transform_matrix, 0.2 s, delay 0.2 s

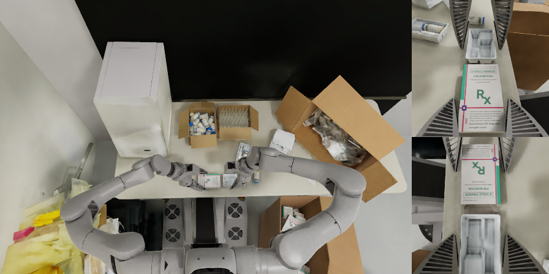R 391 -138 33, 0 24 -97, 100 0 0, 76. L 391 0 24, 0 -64 -77, -100 0 0, 82. Camera -6 22 1335, 44 -2 -90, -2 -100 1
right matrix: 0.003 1.000 0.000 0.391 0.971 -0.002 0.240 -0.138 0.240 -0.001 -0.971 0.033; gripper: 0.076
left matrix: -0.002 -1.000 0.003 0.391 -0.768 0.000 -0.640 0.000 0.640 -0.004 -0.768 0.024; gripper: 0.082

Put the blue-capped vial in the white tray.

right matrix: 0.007 1.000 -0.005 0.391 0.971 -0.005 0.238 -0.139 0.238 -0.006 -0.971 0.042; gripper: 0.078
left matrix: -0.004 -1.000 0.003 0.391 -0.769 0.001 -0.640 0.000 0.640 -0.005 -0.769 0.024; gripper: 0.077
